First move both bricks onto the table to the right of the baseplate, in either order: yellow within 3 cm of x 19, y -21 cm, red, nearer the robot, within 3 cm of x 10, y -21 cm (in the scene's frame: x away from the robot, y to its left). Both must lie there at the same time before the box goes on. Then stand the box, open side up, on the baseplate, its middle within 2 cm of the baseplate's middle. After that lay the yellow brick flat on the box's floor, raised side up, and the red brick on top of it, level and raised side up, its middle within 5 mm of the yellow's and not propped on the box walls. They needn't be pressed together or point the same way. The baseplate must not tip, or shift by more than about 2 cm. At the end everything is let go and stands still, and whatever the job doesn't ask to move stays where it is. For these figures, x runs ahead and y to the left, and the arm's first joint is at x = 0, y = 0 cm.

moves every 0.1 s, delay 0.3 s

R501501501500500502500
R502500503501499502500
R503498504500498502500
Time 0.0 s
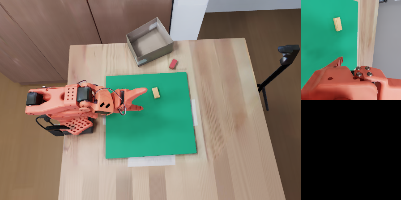C569 R499646295579561503439579497114

R503498504500498503500
R503499504501498503500
R504499505501498503500
R504499505501498504494
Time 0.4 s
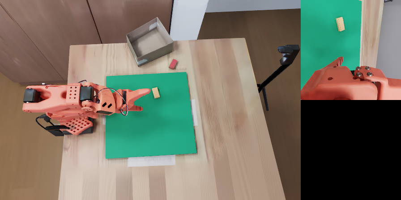C569 R499647295574567503433574496114

R504499506501498504494
R504499506501497505489
R504499506500497505492
R504499507500497505489
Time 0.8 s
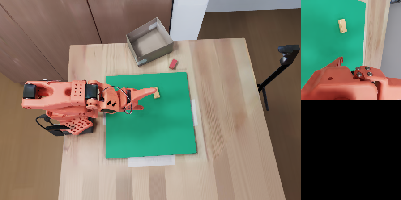C569 R500648297568573504427568495109

R504501507501498506492
R504500507501498506488
R504500508500497507491
R504501508500497508486
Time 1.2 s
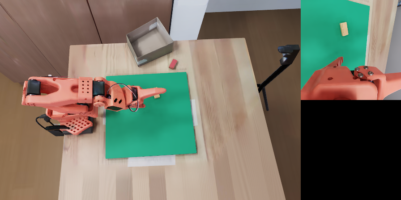C569 R501649298562579506422562493099

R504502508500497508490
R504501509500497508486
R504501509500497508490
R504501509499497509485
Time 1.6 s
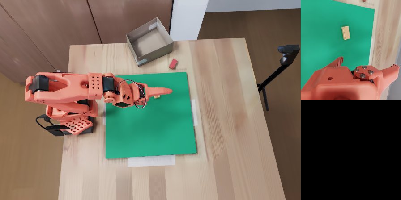C569 R503650301550586507414551490081

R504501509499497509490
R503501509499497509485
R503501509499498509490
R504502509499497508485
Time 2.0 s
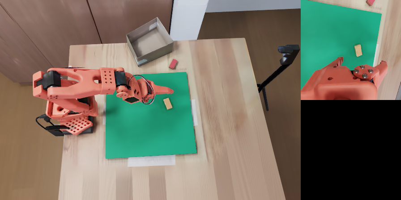C569 R504651303538592507409539487067

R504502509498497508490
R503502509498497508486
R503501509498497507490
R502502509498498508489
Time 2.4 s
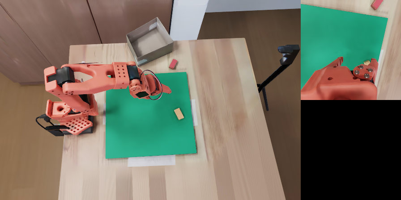C569 R505653306522597505404523482048

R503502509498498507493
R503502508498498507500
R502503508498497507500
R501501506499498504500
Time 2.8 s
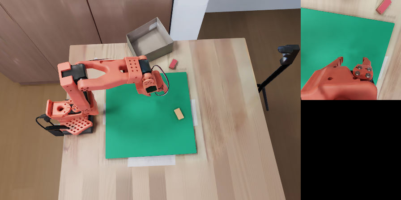C569 R506655309510600502403510479034

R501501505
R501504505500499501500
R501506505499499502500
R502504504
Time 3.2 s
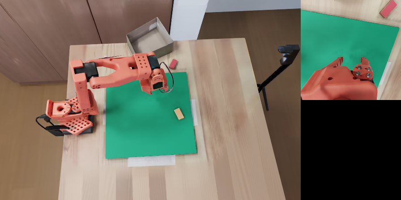C569 R506656310502600500403502477033

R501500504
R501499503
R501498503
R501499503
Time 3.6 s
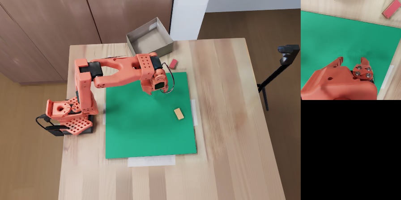C569 R506658310499600498403498477033

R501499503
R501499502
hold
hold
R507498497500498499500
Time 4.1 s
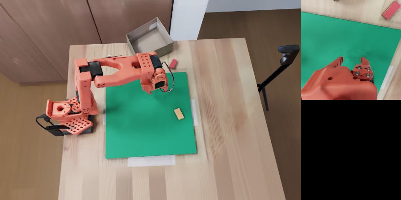C569 R506658311499600499403499477033

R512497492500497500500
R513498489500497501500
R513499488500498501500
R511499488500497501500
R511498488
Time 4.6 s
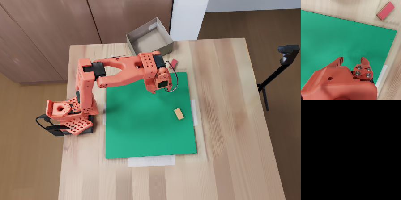C569 R510657310501600499404501473033

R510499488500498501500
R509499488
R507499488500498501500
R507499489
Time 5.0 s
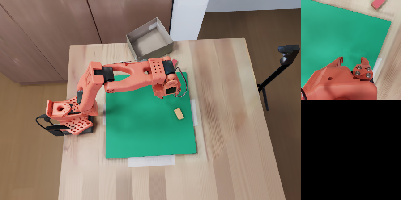C569 R515656306501600499405501469033

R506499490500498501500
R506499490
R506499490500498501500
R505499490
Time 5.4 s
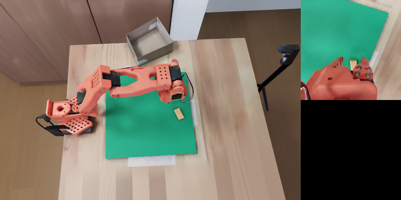C569 R518656302501600499406501467033

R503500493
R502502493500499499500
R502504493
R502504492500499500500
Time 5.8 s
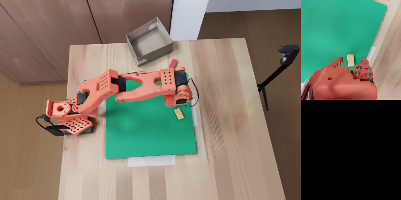C569 R521655300502600499406501466033

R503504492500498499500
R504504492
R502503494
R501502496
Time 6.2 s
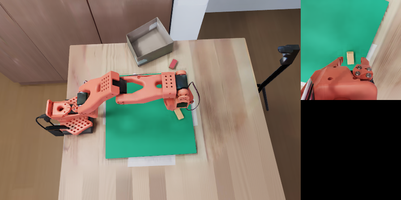C569 R522656298503600499407502463033

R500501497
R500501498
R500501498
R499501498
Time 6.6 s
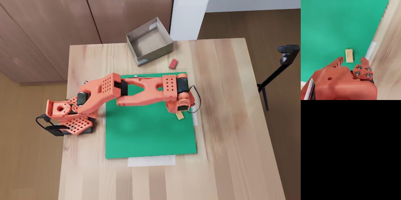C569 R523657297503600499407503463033

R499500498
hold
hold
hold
